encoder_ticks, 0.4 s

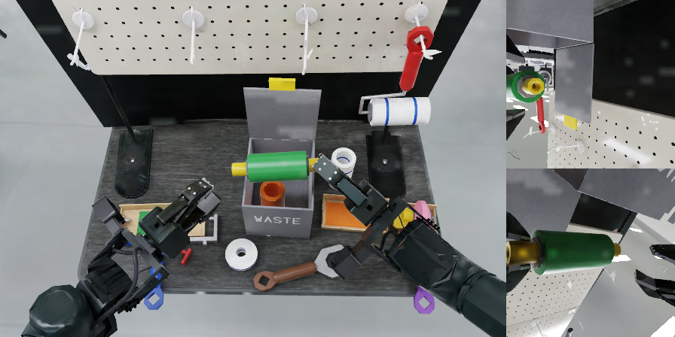R joints -34 -32 72 -62 66 10 -59, 536 -82 228, 53 74 40, -64 4 77, 23. L joints -2 32 -23 -88 115 25 -19, 493 115 211, 70 -71 10, -7 7 100, 49. Camera 145 -1 865, 52 5 -85, 1 -100 -5
1657,1680,2868,1338,2799,2162,1382,23,2030,2417,1782,1047,3356,2336,1837,49

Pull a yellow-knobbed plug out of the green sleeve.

1659,1679,2867,1336,2800,2164,1384,0,2005,2400,1771,1069,3352,2339,1840,50
